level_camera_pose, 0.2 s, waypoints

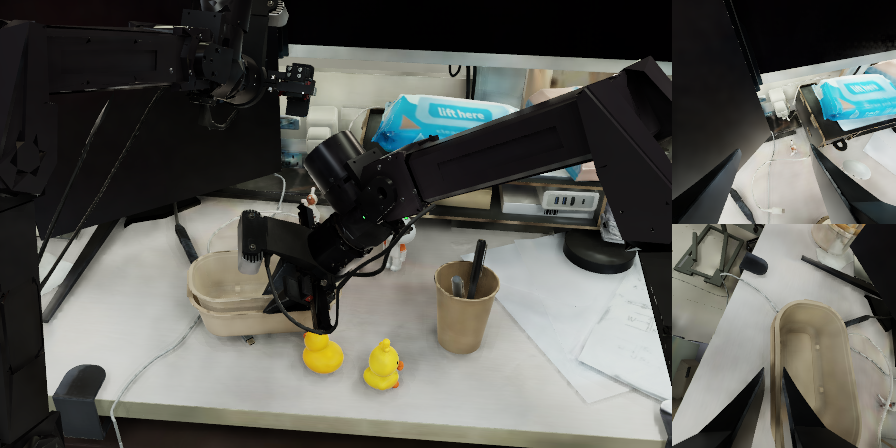R -74 535 644, -65 76 11, -13 -25 96, 16. L -86 373 873, 28 50 82, 95 0 -32, 77. Camera 610, 0 55 83, 100 0 0
R481634411435576511487475596016 L478593468528550582595500468077

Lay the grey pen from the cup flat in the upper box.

R485627410435575513488474596014 L478593468527550582595500469078
